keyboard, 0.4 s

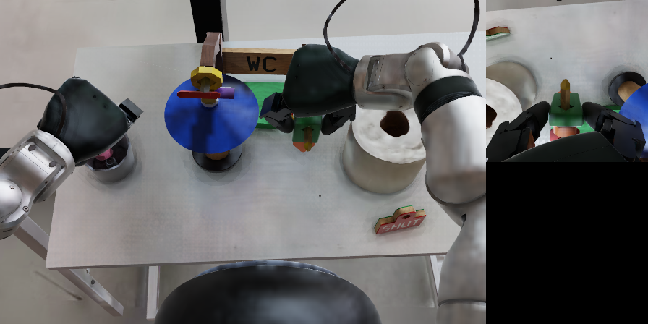R 64 623 374, -2 100 2, -100 -2 5, 35, tips -15 64 132, -16 107 129, -50 44 61. L -203 605 341, -11 98 14, 73 -1 68, 39, tips 29 62 122, 32 109 128, 53 42 46. Camera 766, -3 89 46, 100 3 0

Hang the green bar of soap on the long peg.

R> z20 thumb -1 -7 1 index -1 5 1 L> z6
